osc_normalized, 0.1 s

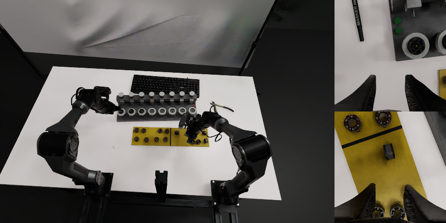R 281 -121 79, 12 33 -94, 95 -32 1, 34. L 339 301 139, 25 -1 -97, -4 -100 0, 33. Camera -131 -20 983, 50 1 -86, 6 -100 2

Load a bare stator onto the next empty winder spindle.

[-0.023, -0.056, -0.011, -0.001, -0.001, 0.026, 0.34, 0.000, 0.000, 0.000, 0.000, 0.000, 0.000, 0.34]
